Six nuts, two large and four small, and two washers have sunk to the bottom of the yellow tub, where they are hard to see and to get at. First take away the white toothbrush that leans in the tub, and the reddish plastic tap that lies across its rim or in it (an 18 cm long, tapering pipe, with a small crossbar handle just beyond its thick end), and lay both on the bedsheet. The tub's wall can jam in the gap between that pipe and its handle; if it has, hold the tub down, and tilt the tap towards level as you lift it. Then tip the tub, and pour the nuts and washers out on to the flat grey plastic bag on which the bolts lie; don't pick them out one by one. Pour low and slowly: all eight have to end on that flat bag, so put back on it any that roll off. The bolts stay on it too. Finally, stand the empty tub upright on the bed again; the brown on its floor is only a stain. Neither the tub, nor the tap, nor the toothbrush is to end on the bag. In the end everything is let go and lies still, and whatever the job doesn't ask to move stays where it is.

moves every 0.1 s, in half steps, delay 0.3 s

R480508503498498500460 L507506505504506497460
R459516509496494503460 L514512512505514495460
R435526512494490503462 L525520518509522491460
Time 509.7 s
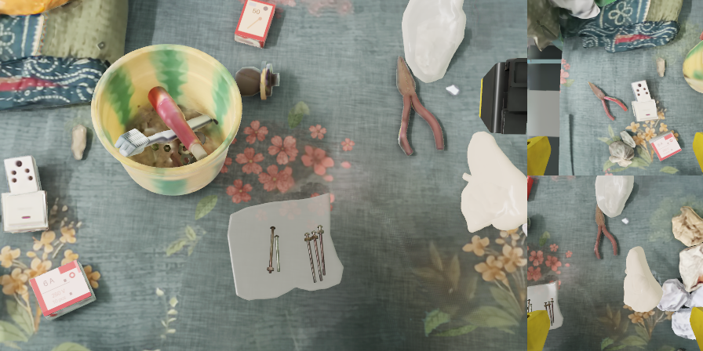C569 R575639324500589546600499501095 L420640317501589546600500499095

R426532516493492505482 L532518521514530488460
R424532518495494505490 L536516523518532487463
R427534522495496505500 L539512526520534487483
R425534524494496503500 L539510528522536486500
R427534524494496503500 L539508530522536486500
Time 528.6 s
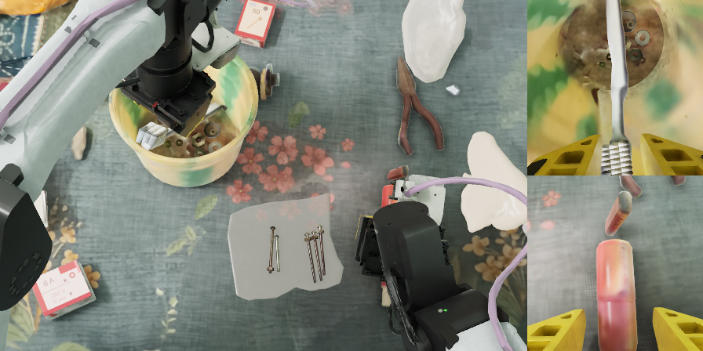C569 R554709312508575566599500488045 L482683335500600497580499441025

L506538509
L506528509
L503526508
L503526506
L500530502
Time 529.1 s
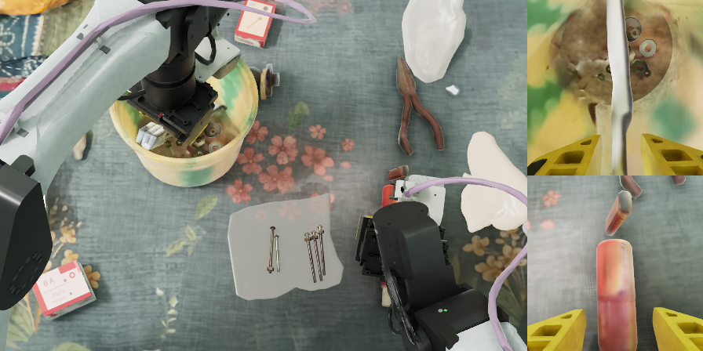C569 R554709312508575566599500488045 L482690336500600498581499441025

L500528502
L500526502
L501522504
L500518502
L500516502
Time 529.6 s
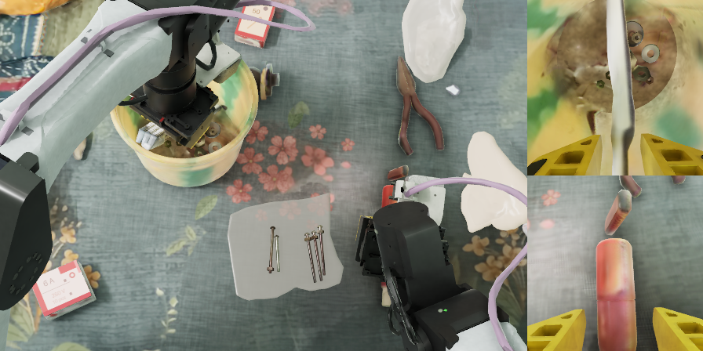C569 R554709312508575566599500488045 L482693337501600499581499441025

L500514500
L500514500
L500514498
L500514498498500500494
L498512498498500500494
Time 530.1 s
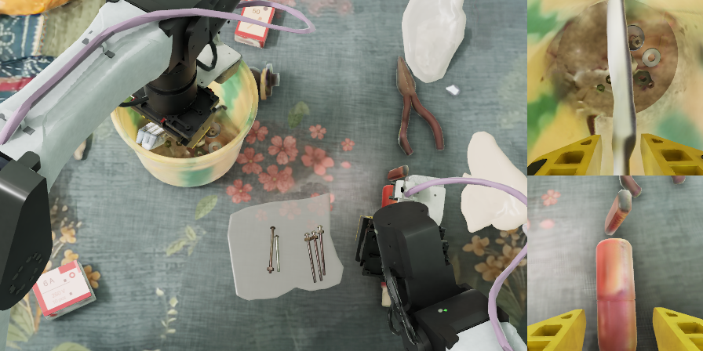C569 R554709312508575566599500488045 L483693337501600500581499441025

L500508500500500500488
L498506500498500500489
L498504498498500500491
L498504498498500500491
L498504498498500500494
L498504498498500500494
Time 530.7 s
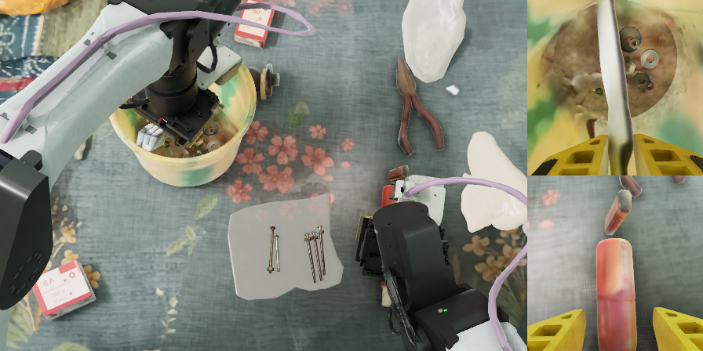C569 R554709312508575566599500488045 L483695337501600499581499441016

L498504498498500500504
L500504498
L500504498
L500504498
L498504498
L500504498
L500504498
hold
L500504498
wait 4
R499480496 L503488495502492502500
R498462490 L505472491505486503500
R502426486498498502500 L511440480511472502500
R503398483497496505500 L517410469516462501500
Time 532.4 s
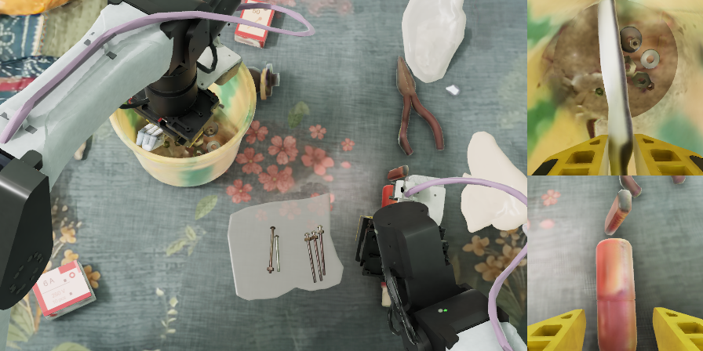C569 R554709312508575565599499488045 L483695337501600499581499441016

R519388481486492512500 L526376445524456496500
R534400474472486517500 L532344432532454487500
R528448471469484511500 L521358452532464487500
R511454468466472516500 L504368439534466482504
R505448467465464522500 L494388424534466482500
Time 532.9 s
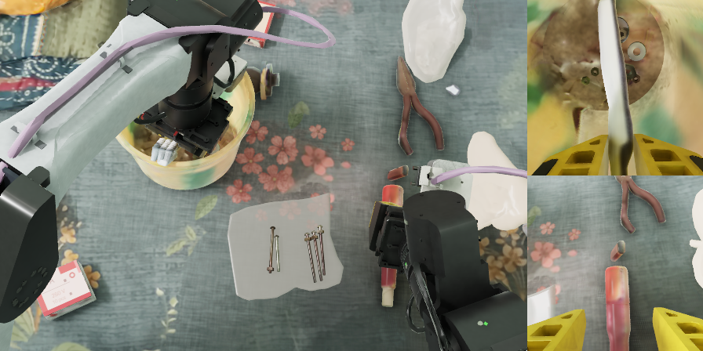C569 R559687312505573568599507486045 L488688330498600503590503456010

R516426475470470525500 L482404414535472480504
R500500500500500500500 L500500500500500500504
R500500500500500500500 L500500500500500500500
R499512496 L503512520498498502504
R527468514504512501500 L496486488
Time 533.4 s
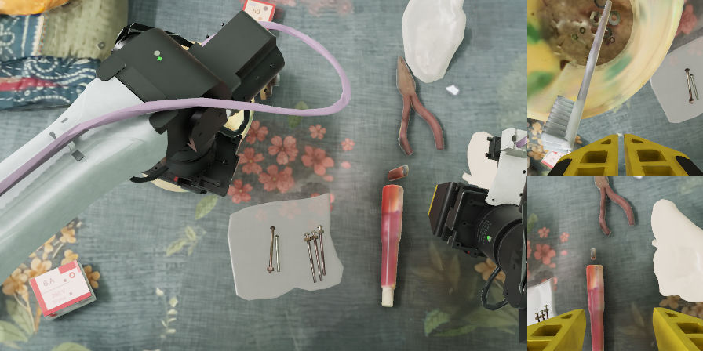C569 R567676310497582557598513487045 L488674314502599513594502467002

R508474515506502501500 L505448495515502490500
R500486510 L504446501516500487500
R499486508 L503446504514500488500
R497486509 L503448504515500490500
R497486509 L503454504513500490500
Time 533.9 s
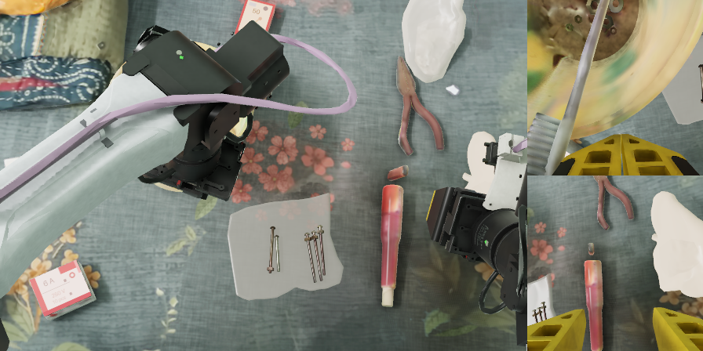C569 R567679309497583556598512486045 L488682316497600507594505467000

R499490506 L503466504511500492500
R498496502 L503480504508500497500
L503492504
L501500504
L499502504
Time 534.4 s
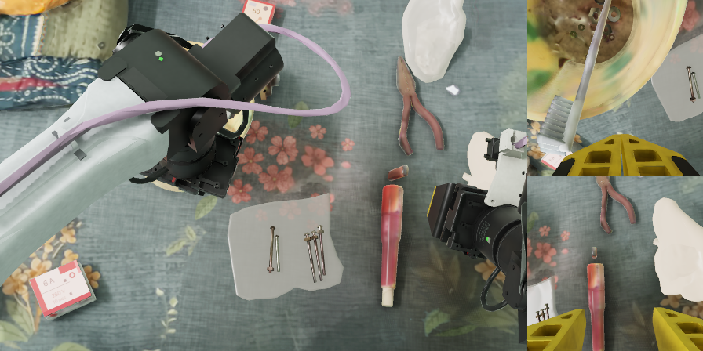C569 R567677310497582557598513487045 L488675316502599513594502467000

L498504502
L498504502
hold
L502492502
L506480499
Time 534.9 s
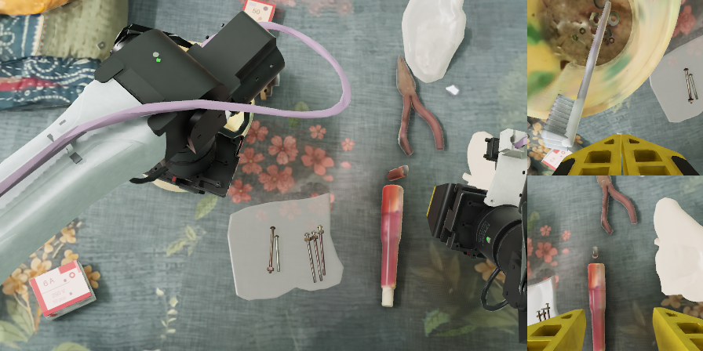C569 R567677310496582557598513488045 L488675316502599514594503467000

L507462507495498497500
L508456511489496496500
L497478529476492492500
L486502541467490485500
L480520529468492489500
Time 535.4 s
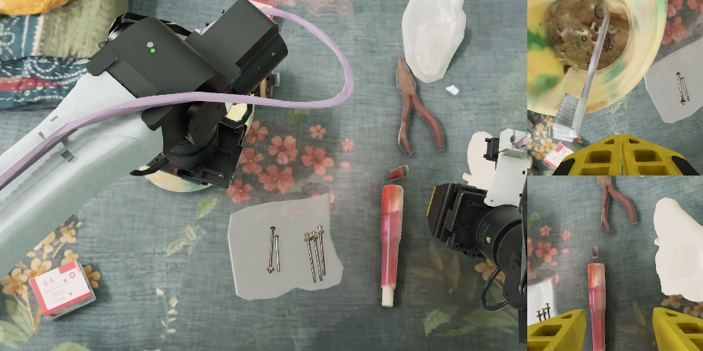C569 R567677310496582557598513488045 L491667318505598517594501467000

L485530519468498487523
L494528511469500485523
L498524514471500480515
L498522511477500485500
L499522506480502487500
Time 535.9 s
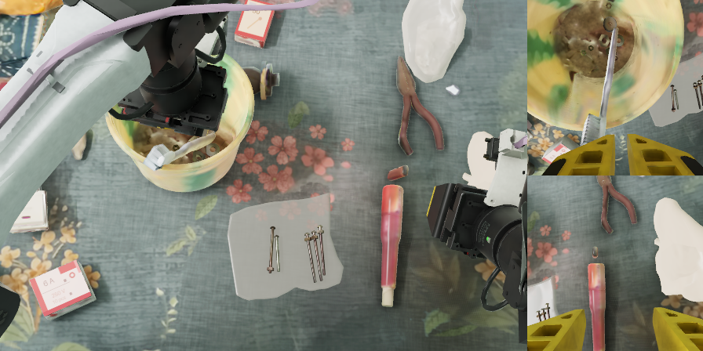C569 R567677310496582557598513488045 L487667327512599504597490476022

L502520500482504487500
L503520504482502487500
L497522507482500487500
L497522509484500488500
L499522506484502488500
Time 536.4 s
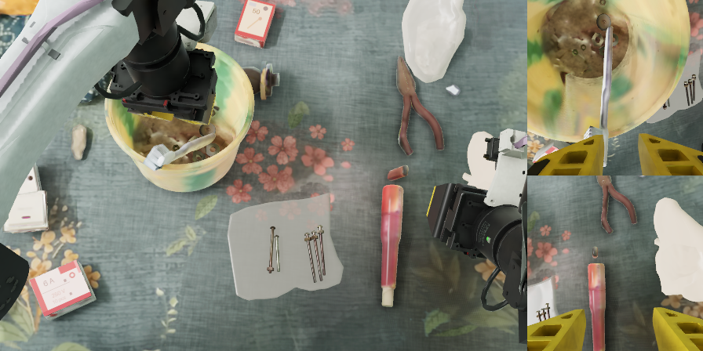C569 R567677310496582557598513488045 L486669330518598497596482480023

L501518504484502488500
L502516500486502490500
L503512495489502494500
L505510493491504495500
L505510493491504495500
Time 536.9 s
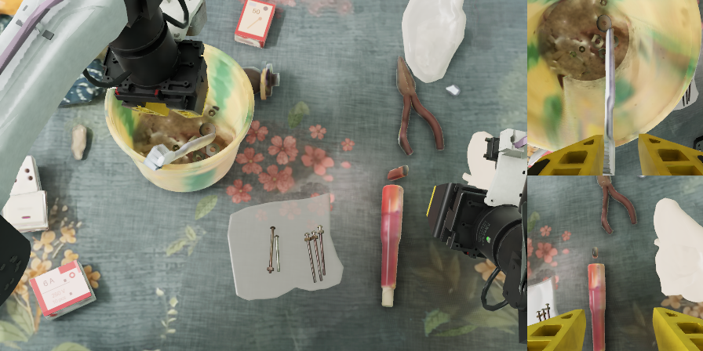C569 R567677310496582557598513488045 L484672333523597492596476484023

L505510493491504495500
L503510495493504497500
L502508498
hold
hold
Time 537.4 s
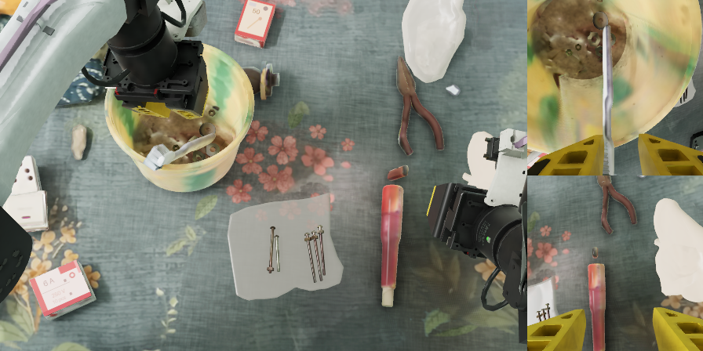C569 R567677310496582557598513488045 L485672332525596488595473484023

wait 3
L500512500499502504500
L498524500495506507500
L500546498492512513500
L500560498491516520500
L498546498495514517500
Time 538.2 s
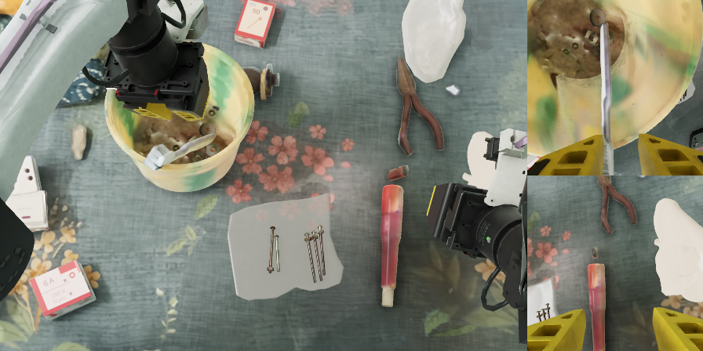C569 R567677310496582557598513488045 L485674332525596486595473483023

L499540494494514513500
L500532490496512511500
L500534488494510511500
L502536486492510511500
L502534486491508509500
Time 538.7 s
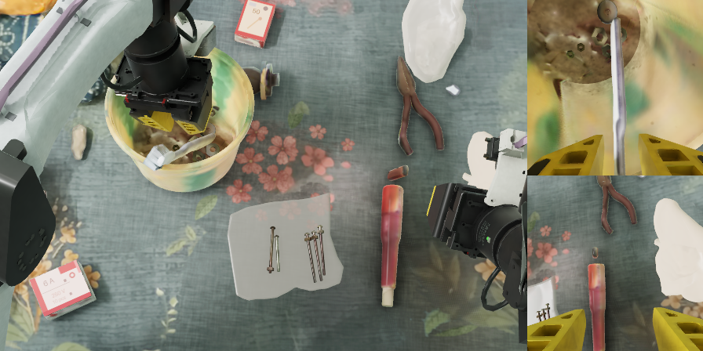C569 R567677310496582557598513488045 L485683332517596479595478478023

L500530486495506509500
L498526486497504507500
L500524488499504506500
L503518493
L506514497505504503500
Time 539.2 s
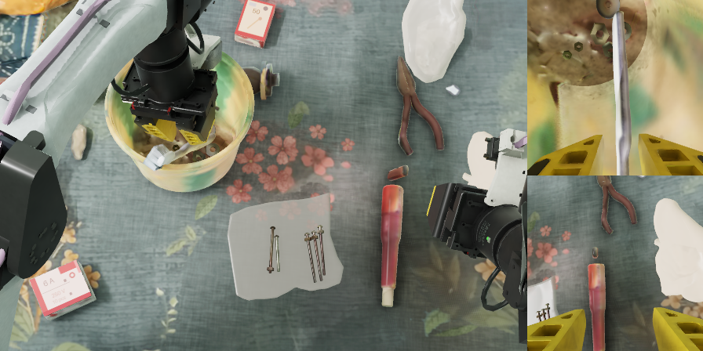C569 R567677310496582557598513488045 L485689330513596474595481476023

L504514497504504501500
L504510497504502501495
L504506499504502501495
L504500499504502501500
hold
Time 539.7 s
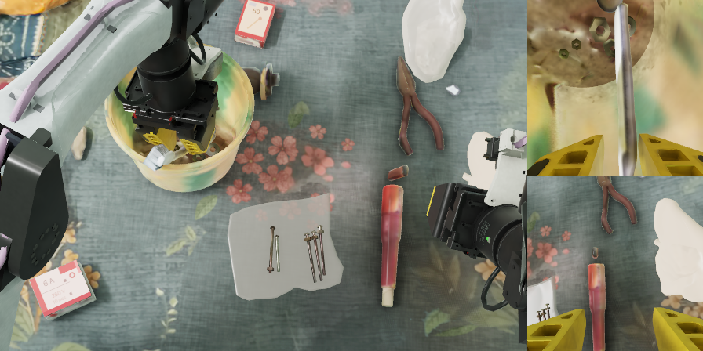C569 R567677310496582557598513488045 L485692329512595472595481476021

hold
hold
L502498498504502501494
L500496498504502501494
L498494500504500501491
L498490502504500499493
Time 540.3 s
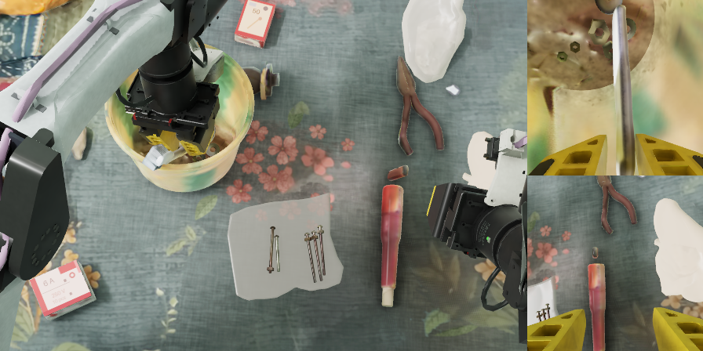C569 R567677310496582557598513488045 L485692329511596473595481475016

L500490502504500499494
L500490500502500500494
L500492500502500500495
L500494500500500500504
hold
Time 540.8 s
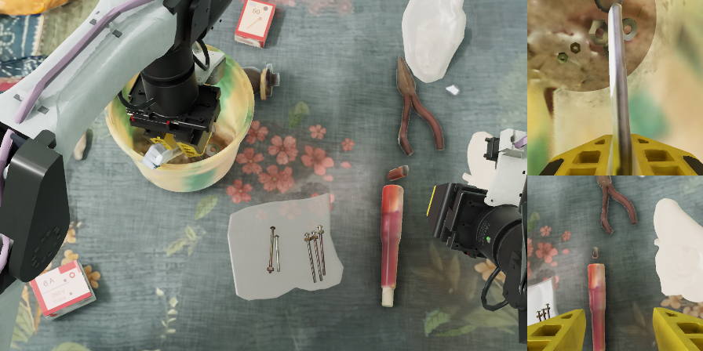C569 R567677310496582557598513488045 L485693329511596474595483474010

hold
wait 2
R500492498498498502500 L500482498506496497500
R499486496495494505500 L497468496512492496500
R499476492491488508500 L494440489521486495500
R491474483486480512500 L494424485529482493500
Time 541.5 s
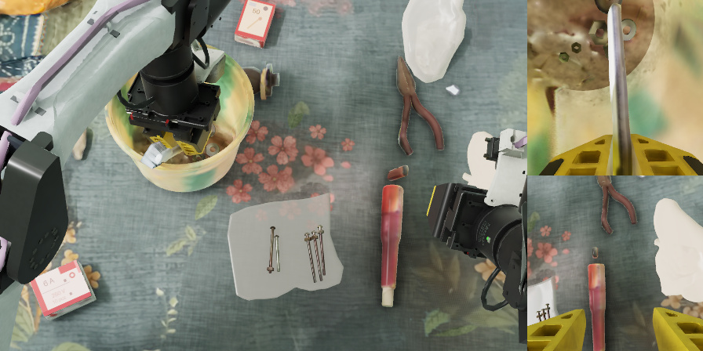C569 R567677310496582557598513487045 L485692329511596475595483474010

R485484480486478512500 L496438488526484496500
R480488475484476515500 L501444482524482498500
R475490472484474515500 L504454473518482501500
R477486473484476517500 L504456461517480503500
R478492477488480514500 L504452451520480499500
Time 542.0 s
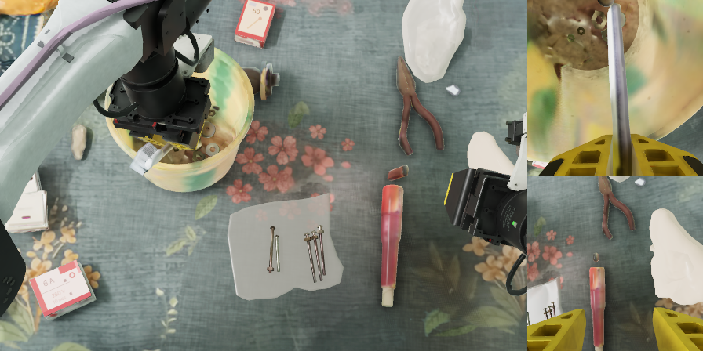C569 R569671311491584554598516491045 L484676325517598491596482478010

R478502477490484512500 L501456441521480495500
R478508479491488509500 L498462439523478492500
R481508483493490507500 L501468441525478490500
R484506486495492507500 L505472444526478488500
R486506488495494505500 L508474446526480486500
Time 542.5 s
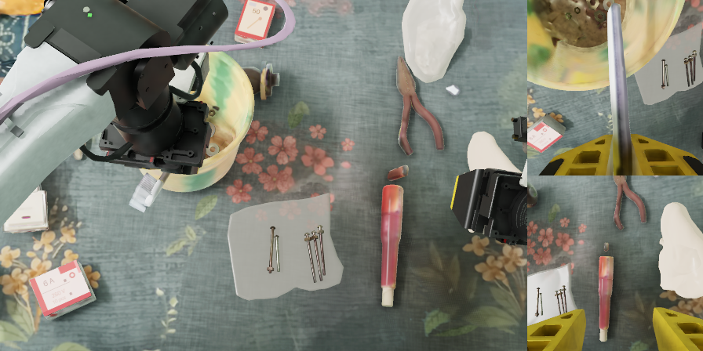C569 R568668309483586549598520498045 L484665311518598504597483483010

R488504490495496505500 L508484446528476485500
R491504493 L505494444532474487500
R493502497 L505504455529472489500
L504532477530468495500
L504560497528464500500
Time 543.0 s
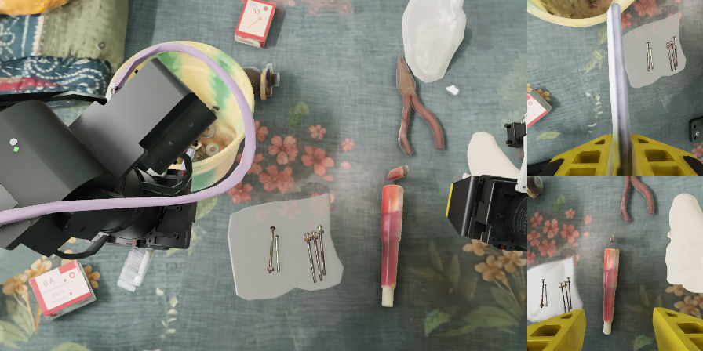C569 R567669308480586546597523500045 L484658293525595521597478487010

L503578504527464504500
L504580514525466504500
L506576523527466504500
L506578527527468504500
L506584523525470504500
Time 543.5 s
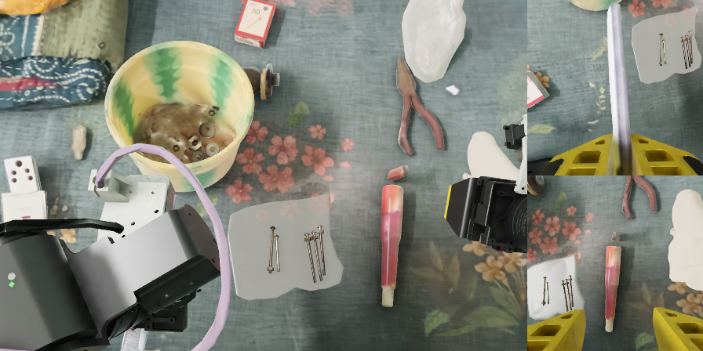C569 R567669307480586546597523500045 L481670284517592535598483495010

L505588521525470506500
L505590519523472506500
L505590519523474506500
L505584519523476504500
L505574517521478503500
